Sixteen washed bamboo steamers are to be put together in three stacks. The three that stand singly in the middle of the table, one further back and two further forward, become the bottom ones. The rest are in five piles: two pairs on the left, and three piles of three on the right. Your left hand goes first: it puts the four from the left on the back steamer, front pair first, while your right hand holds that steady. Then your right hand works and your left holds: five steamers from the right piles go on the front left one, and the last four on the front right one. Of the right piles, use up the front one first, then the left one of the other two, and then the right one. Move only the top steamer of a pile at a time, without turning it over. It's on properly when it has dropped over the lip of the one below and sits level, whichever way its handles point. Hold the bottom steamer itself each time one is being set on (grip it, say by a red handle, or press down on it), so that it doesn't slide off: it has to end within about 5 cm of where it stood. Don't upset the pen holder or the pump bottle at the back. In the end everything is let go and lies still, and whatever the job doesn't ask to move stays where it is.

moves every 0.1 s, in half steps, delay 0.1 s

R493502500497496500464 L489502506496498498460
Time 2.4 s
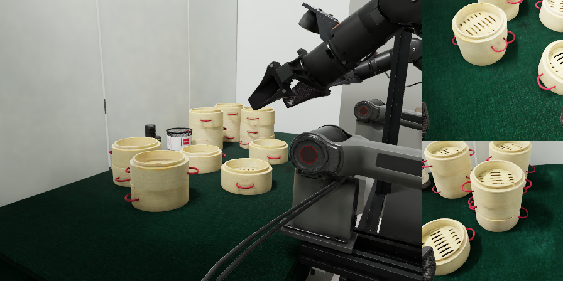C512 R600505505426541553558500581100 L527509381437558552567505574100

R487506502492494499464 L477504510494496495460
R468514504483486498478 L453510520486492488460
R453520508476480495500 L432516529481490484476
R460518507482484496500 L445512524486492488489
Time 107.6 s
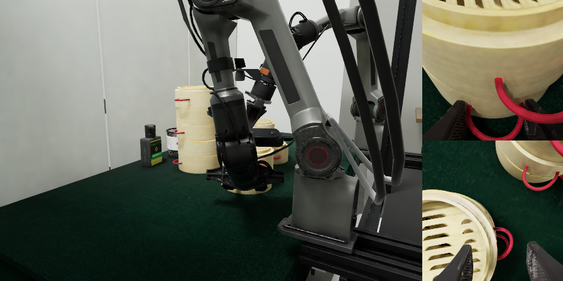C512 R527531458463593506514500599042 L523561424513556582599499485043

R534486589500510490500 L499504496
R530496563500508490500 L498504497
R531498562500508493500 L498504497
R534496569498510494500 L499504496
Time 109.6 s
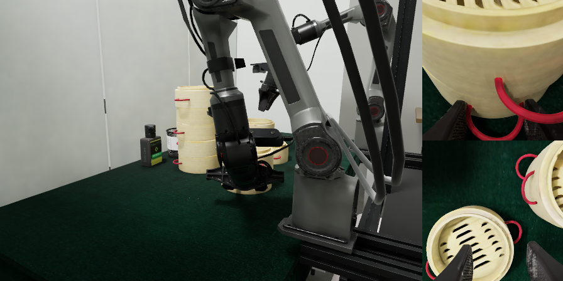C512 R548527515472595512547503588042 L523561424513556582599499485043

R534494579504516505500 L499504496
R526494561504512505500 L498504497
R526494561504510505500 L498504497
R528496567504512505500 L499504496
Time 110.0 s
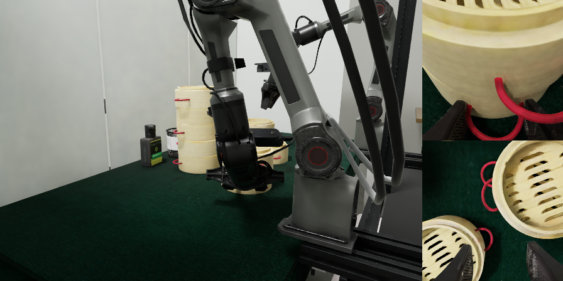C512 R553527526472595516553502585042 L523561424513556582599499485043

R534496579505514506500 L500504497
R526496561505512506500 L499504496
R525494554506510505500 L499504496
R523494550505510504500 L498504497
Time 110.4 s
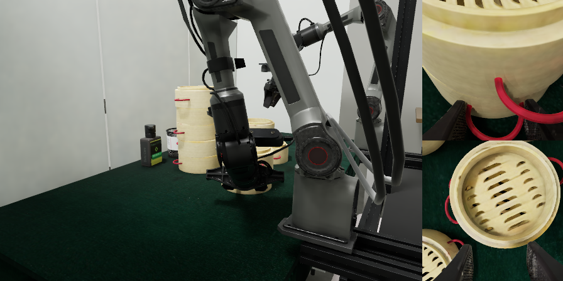C512 R557527537471594520559502581042 L523561424513556582599499485043

R523494550505510504500 L498504497
R521494544504508505500 L498504497
R515494536504506505500 L499504496
R510496527502504503500 L500504497
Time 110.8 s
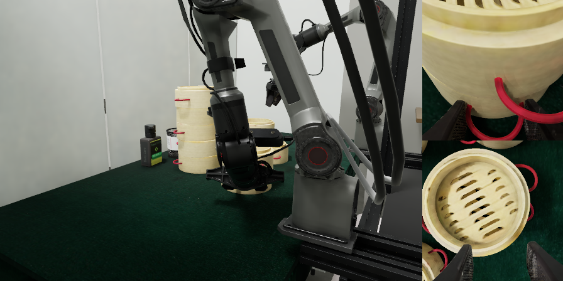C512 R561526545470592524563501577042 L523561424513556582599499485043

R508496524502504503500 L500504497
R508496521 L499504496
R506496521503504500500 L499504496
R506496521 L500504497
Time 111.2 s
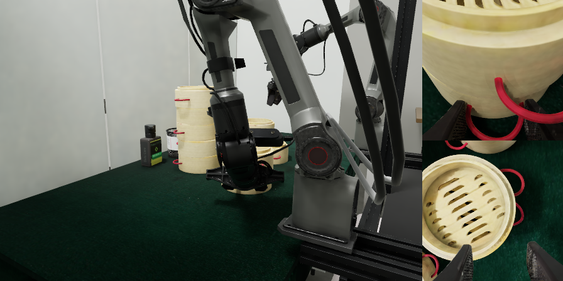C512 R562526548470592525565501576042 L523561424513556582599499485043

R506496521504504502500 L500504497
R507496520 L499504496
R504498515 L499504496
R502498509 L500504497
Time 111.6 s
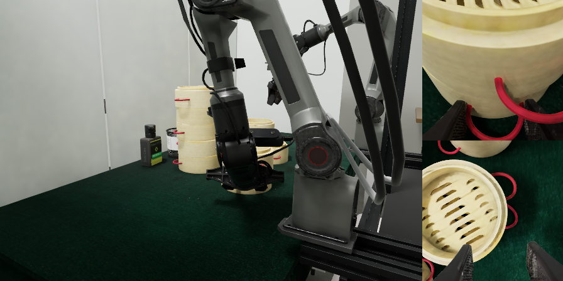C512 R563526550470592526566500575042 L523561424513556582599499485043

R501500504 L500504497
R501500504 L498504497
R501500504 L498504497
R501500504 L498504497
R501500504 L500504497
R501500504 L500504497
L500504497
L500504497
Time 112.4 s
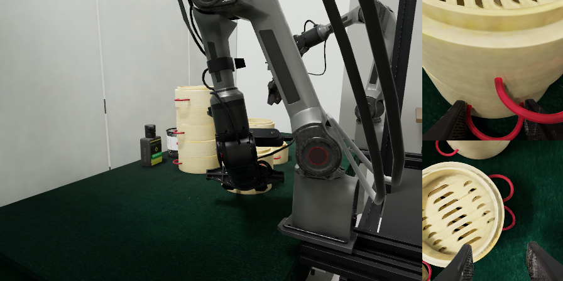C512 R563526551469591527566500575042 L523561424513556582599499485043

L500504497
L499504496
R496510505 L499504496
R492520509 L498504497
R485544516 L500504497
R480564523 L500504497
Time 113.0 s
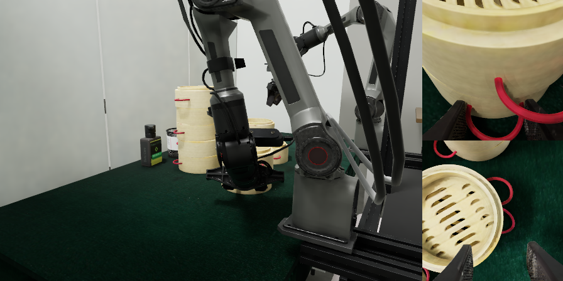C512 R562528553469591527566500575042 L523561424513556582599499485043

R485554516 L500504497
R485558516 L500504497
R482564519 L498504497
R480566517 L498504497
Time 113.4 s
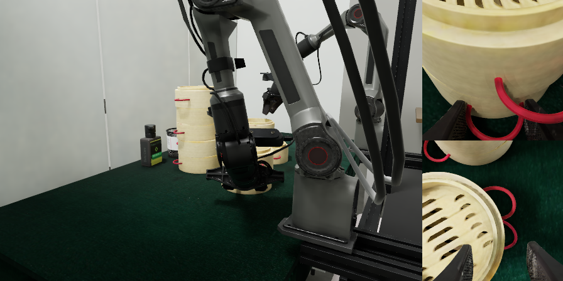C512 R559538557469591527566500575042 L523561424513556582599499485043

R485560514 L500504497
R490540507 L500504497
R495528504 L500504497
R498516501 L498504497
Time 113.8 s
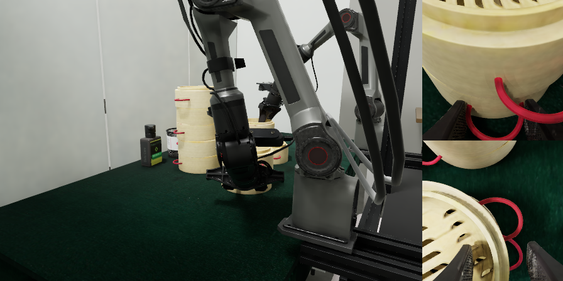C512 R556546559469591527566500575042 L523561424513556582599499485043

R500508497 L500504497
R502504496497502500460 L500504497
R504504495497502500460 L500504497
R504504495497502500473 L499504496
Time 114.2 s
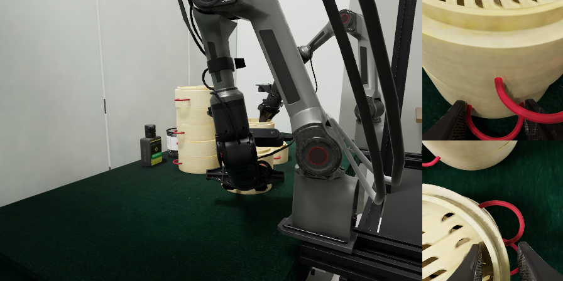C512 R556547559469591527566500575015 L523561424513556582599499485043

R504504495497502500486 L499504496
R504504495497502500486 L499504498
R504504495499502498487 L499504498
R505498494 L500504497
R508492491 L500504497
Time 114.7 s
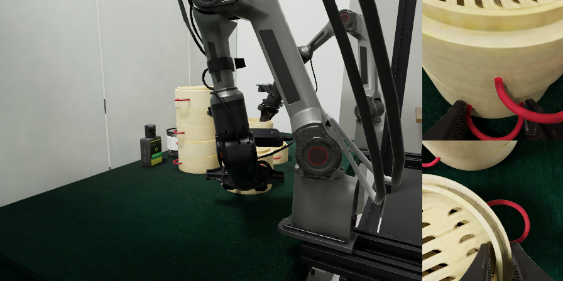C512 R556547559469591527566500575015 L523561424513556582599499485043

R510476487 L500504497
R514458485 L500504497
R508440474499498498490 L500504497
R500430467500496500490 L498504497
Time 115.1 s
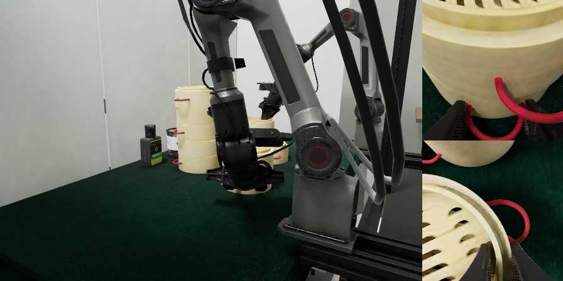C512 R558544557470592526567500575015 L523561424513556582599499485043

R488436447500492503490 L498504497
R479448428500488503490 L499504498
R479462426500488503490 L500504497
R484474419500488500490 L500504497
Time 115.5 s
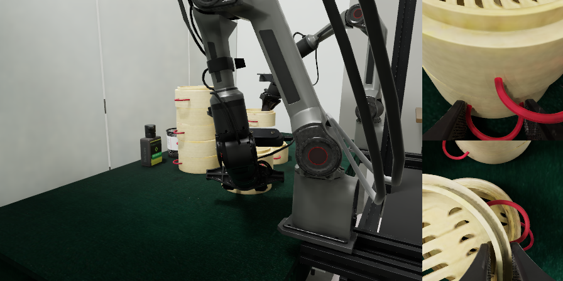C512 R555535548467591524562502578015 L523561424513556582599499485043

R488480414502486499490 L500504497
R487482410502484499490 L500504497
R492486433502488499490 L500504497
R494486435502486499490 L500504497
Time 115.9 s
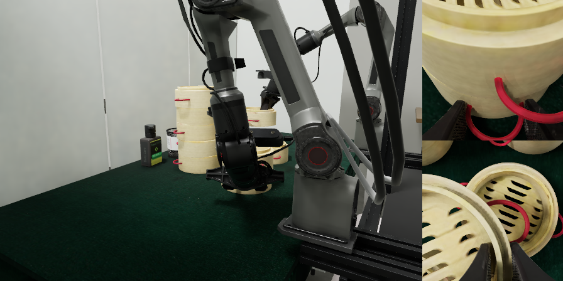C512 R552533535466591522555501584015 L523561424513556582599499485043

R492484426502484499490 L500504497
R489482416502480499490 L499504498
R494486435502484499490 L498504497
R495486436502484499490 L499504498
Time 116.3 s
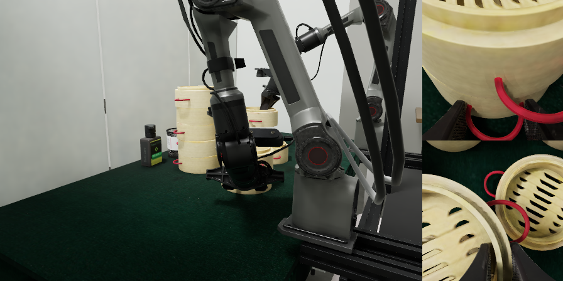C512 R549531524464591518546500589015 L523561424513556582599499485043

R493484428502482499490 L500504497
R491482414502480499490 L500504497
R495486436502486499490 L500504497
R493484438502488499490 L500504497
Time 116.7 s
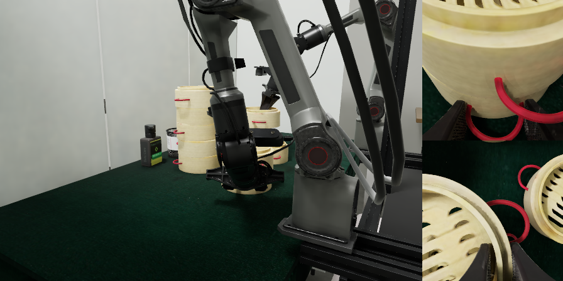C512 R547530512463592515536500593015 L523561424513556582599499485043

R490482430501486502490 L500504497
R486478418500484503490 L499504498
R487478440500488503490 L499504498
R487476440500490503490 L500504497
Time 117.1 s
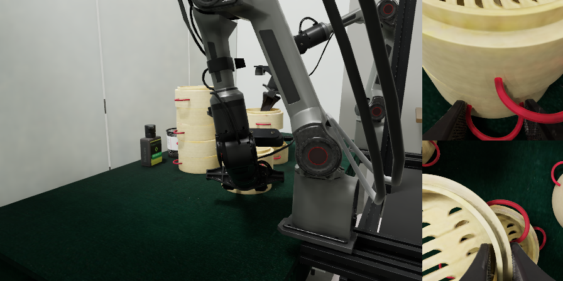C512 R545529500462592511528500596015 L523561424513556582599499485043

R486476431500488503490 L500504497
R483478418500488503490 L500504497
R487484440498492501490 L499504498
R487486440500492500490 L499504498
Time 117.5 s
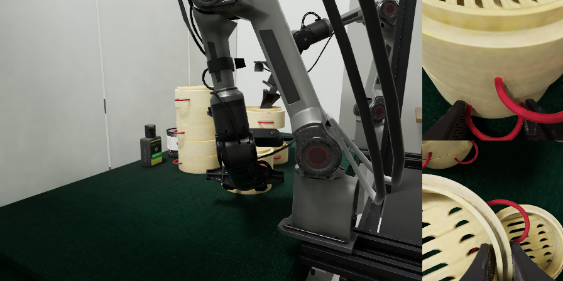C512 R543527489460592507522502598015 L523561424513556582599499485043

R487486432500492500490 L499504498
R483484418500490500490 L500504497
R487486440501494502490 L500504497
R486486441504492502490 L500504497
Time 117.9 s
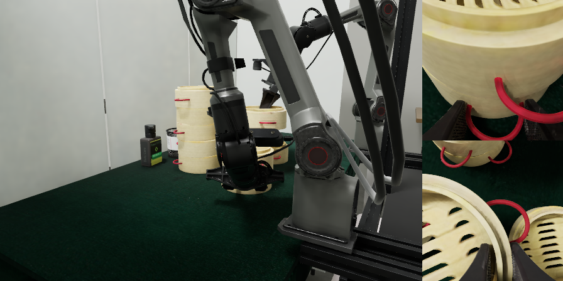C512 R540525478460592505516502599015 L523561424513556582599499485043

R484486435507492500490 L500504497
R481484422508490501490 L500504497
R486486441507492502490 L499504498
R487486442510492503490 L499504498
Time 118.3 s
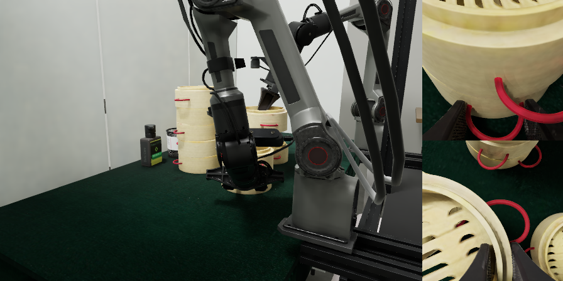C512 R537524468460592505511499599015 L523561424513556582599499485043

R487486442512492503490 L500504497
R486486441512492503490 L500504497
R488486447511492504490 L500504497
R493488468508496504490 L500504497
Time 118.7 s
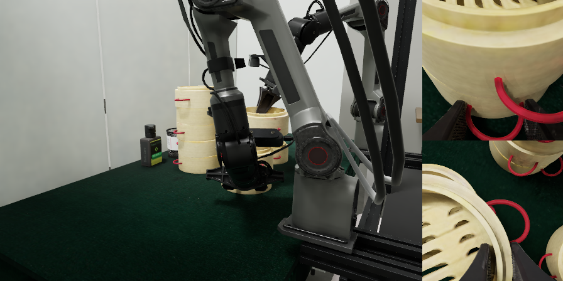C512 R534524457459591508504494600015 L523561424513556582599499485043

R495492476508498504490 L500504497
R496496478508498504490 L499504498
R496496478508498504490 L498504497
R496496481505498504490 L499504498
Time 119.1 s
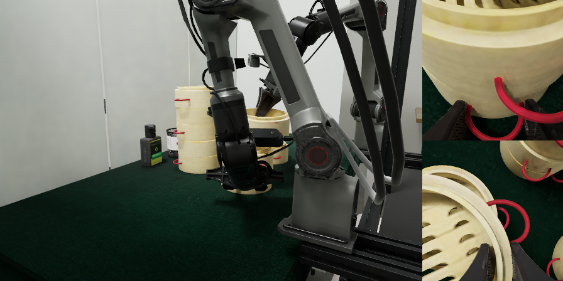C512 R534524453458590509502491600015 L523561424513556582599499485043

R495494484505500504490 L500504497
R496494485505500504490 L500504497
R497498490505500504490 L500504497
R501502494 L500504497
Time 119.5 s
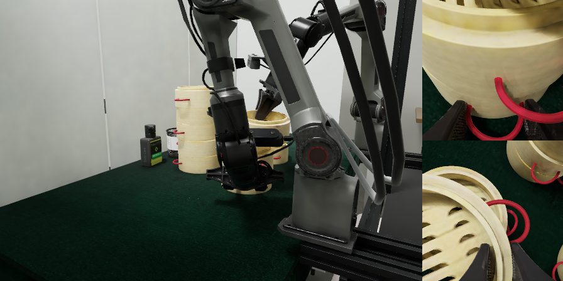C512 R533525450457590511501488599015 L523561424513556582599499485043

R499500498 L500504497
R500498500 L499504498
L499504498
R502496499 L499504498
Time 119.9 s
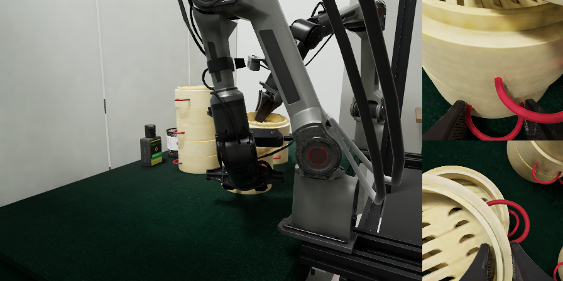C512 R533526450457589512501487599015 L523561424513556582599499485043

R502496499 L500504497
R502494499 L500504497
R502494499 L500504497
R502496499 L500504497
R502496499 L500504497
R502494499 L499504498
R502494499 L499504498
R502496499 L500504497
R502496499 L500504497
R502494499 L500504497
R502494499 L499504498
R502494499 L500504497
R502494499 L500504497
R502494499 L500504497
R500496500 L499504498
L499504498
L500504497
L500504497
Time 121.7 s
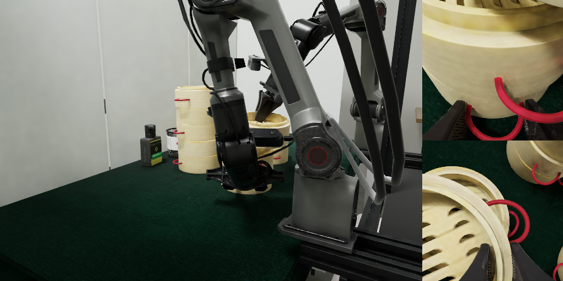C512 R533526450456589512501487599015 L523561424513556582599499485043

L500504497
L499504498
L500504497
L500504497
L500504497
L499504498
R497500502 L499504498
R492504506500500503490 L499504498
R484510512500500507490 L500504497
R476516518500500510490 L500504497
R474518519500502510490 L500504497
R473518518499502508490 L500504497
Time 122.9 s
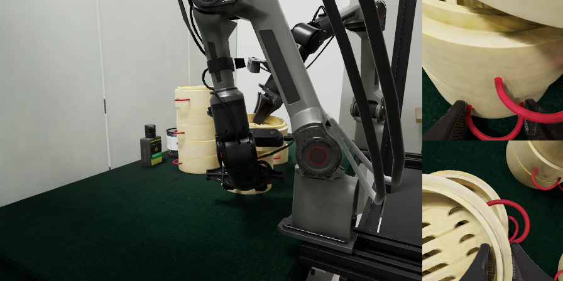C512 R531528451452587512501487599015 L523561424513556582599499485043

R477518512 L500504497
R479520508 L499504498
R480520507 L499504498
R480520507 L500504497
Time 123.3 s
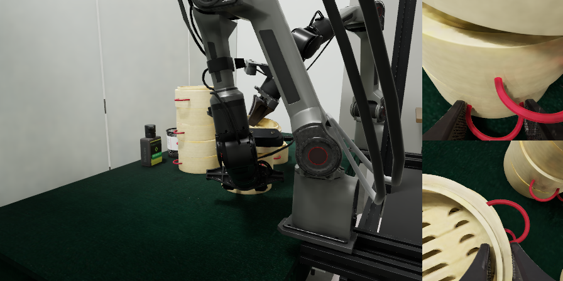C512 R528530452450586512501488599015 L523561424513556582599499485043

R481516512500502497490 L500504497
R482510513499502496490 L500504497
R482508513498502494490 L499504498
R487510512497500492490 L498504497
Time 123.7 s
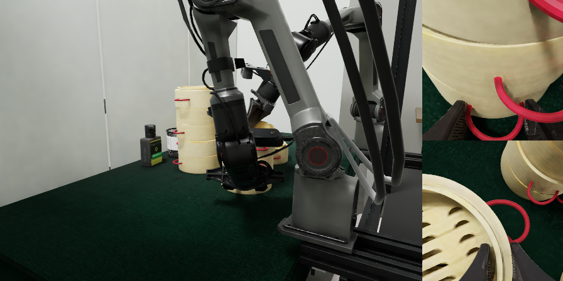C512 R526531454451586512502487599015 L523561424513556582599499485043

R490516513493500490490 L499504498
R491518512492500489490 L500504497
R493520510489500488490 L500504497
R493522508489500488490 L500504497
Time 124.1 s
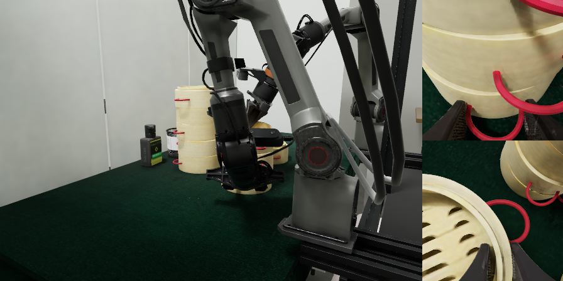C512 R525532455454589509502491600015 L523561424513556582599499485043

R497522502489500488490 L500504497
R500522500490500490490 L500504497
R501520494491500492490 L499504498
R503518490494500492490 L499504498
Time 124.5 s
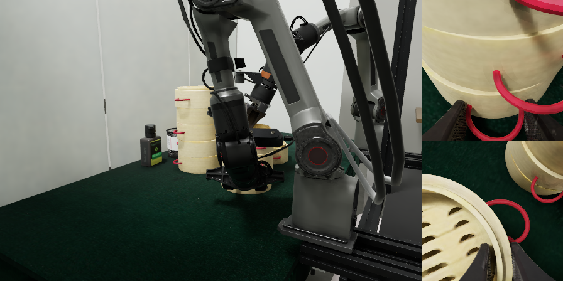C512 R525535456459591503502497600015 L523561424513556582599499485043

R503516490495500494490 L500504497
R504514492496498495490 L500504497
R502514493498498494490 L500504497
R504514495 L499504498
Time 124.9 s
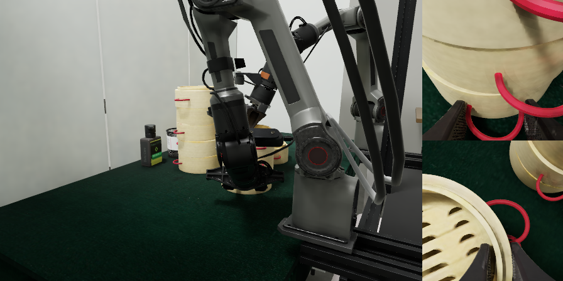C512 R525535455459591502502499600015 L523561424513556582599499485043

R502514496 L499504498
R502514496 L500504497
R502514496 L500504497
R503514498 L500504497
R503514498 L500504497
R503514498 L500504497
R503514498 L499504498
R502514496 L499504498
R503512498 L499504498
R502512499 L500504497
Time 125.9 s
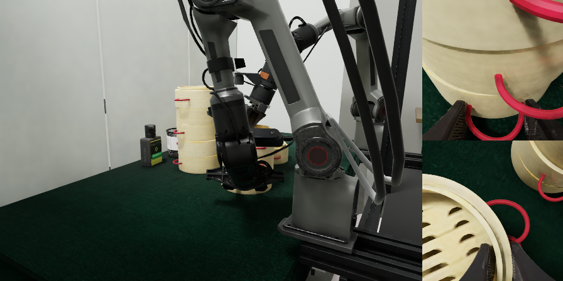C512 R525535455460591501501499600015 L523561424513556582599499485043

R503512500 L500504497
R503512500 L500504497
R504512499 L500504497
R503512500 L500504497
R503512500 L500504497
R504512499 L498504497
R503512500 L499504498
R503512500 L499504498
R503512500 L500504497
R504512499 L500504497
R506512501 L500504497
R504510502 L499504498
R504510502 L499504498
R503506500500500497529 L500504497
R501502502500500497529 L500504497
